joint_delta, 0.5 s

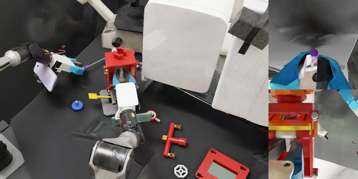R joints 20 100 -42 -35 -51 -22, 468 6 213, 71 70 -9, -70 71 -1, 10. L joints 11 104 -72 -24 37 -2, 512 257 43, 59 -16 -79, 28 96 0, 11. Camera -191 -482 1119, 53 34 -78, 54 -84 0

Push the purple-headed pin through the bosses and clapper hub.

R500500500500500500490 L513308565496612594489
